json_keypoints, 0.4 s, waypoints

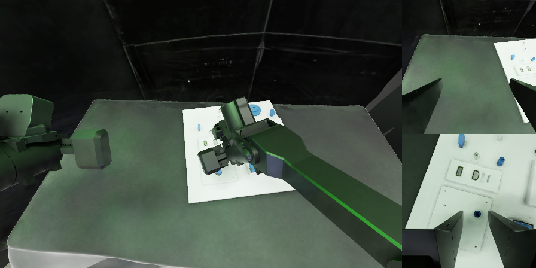R 425 -52 86, 43 20 -88, 42 -91 0, 32. L 350 252 267, 74 1 -67, 2 -100 1, 86. Camera 175 -7 540, 57 6 -82, 5 -100 -4
{"right": {"points": [372.8, -76.6, 191.7, 413.8, -28.7, 86.3, 435.5, -75.6, 86.1]}, "left": {"points": [260.9, 251.4, 346.8, 351.1, 199.4, 267.0, 349.5, 305.3, 266.5]}}

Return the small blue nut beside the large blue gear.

{"right": {"points": [376.3, -82.3, 156.9, 421.7, -33.2, 54.0, 442.5, -80.3, 53.6]}, "left": {"points": [260.8, 251.4, 346.7, 351.1, 199.3, 267.1, 349.5, 305.3, 266.5]}}
